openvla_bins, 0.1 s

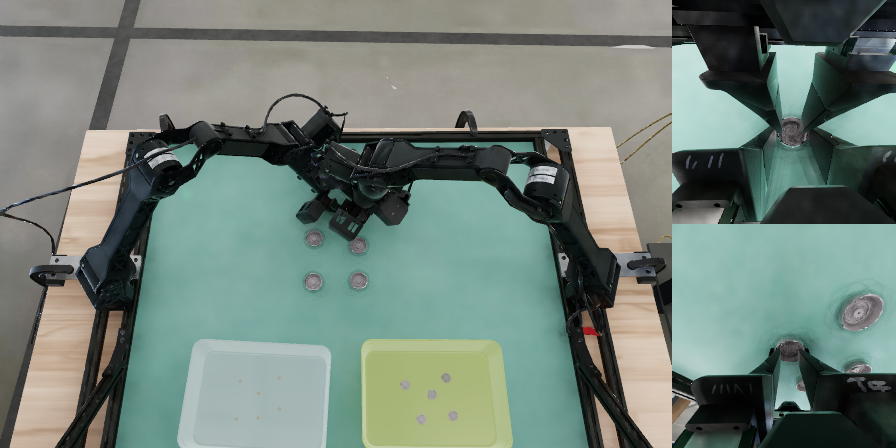R 43 -33 1107, -18 28 94, -54 77 -33, 20. L 36 -33 1117, 69 64 34, -52 77 -38, 35. Camera 1017, -1 -41 -91

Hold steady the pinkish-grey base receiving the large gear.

128 127 125 128 128 128 49 128 128 128 128 128 128 81
